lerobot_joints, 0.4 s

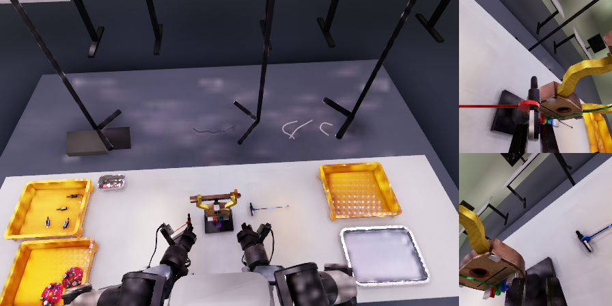R joints -27 -45 72 -119 62 70 51, 316 -109 158, 95 16 -29, -7 -76 -65, 17. L joints -15 60 -58 -135 -52 55 -50, 305 135 194, 88 -29 -37, 8 -68 73, 8. Camera -98 -22 1317, 57 -2 -82, -5 -100 -1
{"right_j1.pos": -26.8, "right_j2.pos": -45.2, "right_j3.pos": 72.2, "right_j4.pos": -118.5, "right_j5.pos": 62.3, "right_j6.pos": 70.1, "right_j7.pos": 50.9, "right_grip.pos": 37, "left_j1.pos": -14.9, "left_j2.pos": 60.4, "left_j3.pos": -57.6, "left_j4.pos": -135.3, "left_j5.pos": -51.8, "left_j6.pos": 54.9, "left_j7.pos": -50.0, "left_grip.pos": 17}

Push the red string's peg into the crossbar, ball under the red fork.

{"right_j1.pos": -33.5, "right_j2.pos": -47.6, "right_j3.pos": 74.9, "right_j4.pos": -104.1, "right_j5.pos": 51.5, "right_j6.pos": 63.3, "right_j7.pos": 35.7, "right_grip.pos": 37, "left_j1.pos": -7.7, "left_j2.pos": 54.9, "left_j3.pos": -54.7, "left_j4.pos": -139.1, "left_j5.pos": -70.7, "left_j6.pos": 44.7, "left_j7.pos": -75.7, "left_grip.pos": 0}
